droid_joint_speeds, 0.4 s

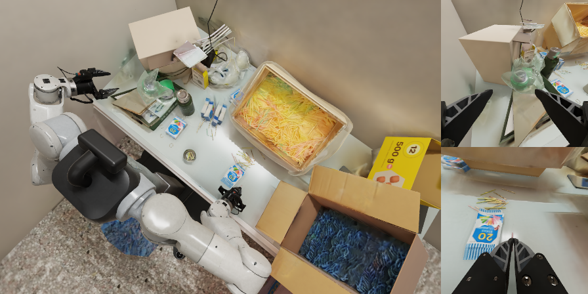R joints -27 -5 -51 -120 72 -26 -45, 227 -346 48, 67 -8 -74, -3 -100 8, 3. L joints 130 -76 -150 -122 -8 29 -71, 252 406 232, 75 -31 -58, -37 -93 0, 82. Camera 153 -295 1231, 16 12 -98, 60 -80 0

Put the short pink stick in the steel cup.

[0.22, -0.12, 0.10, -0.47, -0.11, 1.18, -0.11, 0.99, 0.00, 0.00, 0.00, 0.00, 0.00, 0.00, 0.00, 0.00]
